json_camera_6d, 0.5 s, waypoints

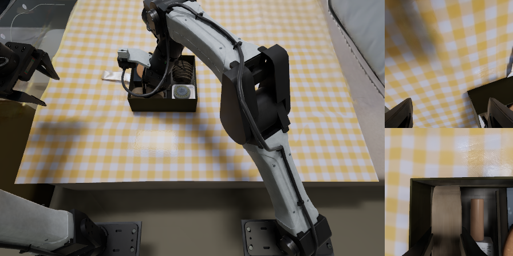R -128 -104 563, -51 56 65, -6 -78 62, 22. L -331 -88 449, 15 33 93, 25 -92 29, 66. Camera 551, 0 -41 -91
{"right": {"position": [-0.128, -0.104, 0.563], "rotation": [-0.860, -0.275, -0.430, -0.063, -0.779, 0.624], "gripper": 0.022}, "left": {"position": [-0.331, -0.088, 0.449], "rotation": [-0.956, -0.186, 0.225, 0.248, -0.924, 0.289], "gripper": 0.066}}

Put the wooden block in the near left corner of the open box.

{"right": {"position": [-0.127, -0.097, 0.574], "rotation": [-0.874, -0.273, -0.403, -0.055, -0.768, 0.639], "gripper": 0.011}, "left": {"position": [-0.331, -0.088, 0.449], "rotation": [-0.956, -0.186, 0.225, 0.248, -0.924, 0.289], "gripper": 0.066}}
